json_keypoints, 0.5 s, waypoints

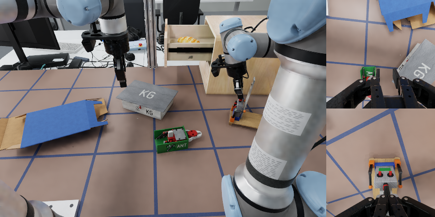R 479 -383 140, -12 -32 -94, 93 -38 1, 0. L 409 98 279, 0 0 -100, 100 9 0, 30. Camera -168 -14 644, 76 -4 -65, -5 -100 -1
{"right": {"points": [493.3, -344.4, 253.2, 469.3, -378.8, 140.3, 487.8, -386.4, 140.4]}, "left": {"points": [409.1, 98.2, 399.4, 433.5, 100.4, 279.4, 384.2, 95.7, 279.5]}}

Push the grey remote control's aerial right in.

{"right": {"points": [503.0, -319.8, 318.4, 478.7, -354.2, 205.6, 497.4, -361.7, 205.7]}, "left": {"points": [409.0, 98.2, 399.3, 433.9, 100.5, 279.2, 383.7, 95.7, 279.3]}}
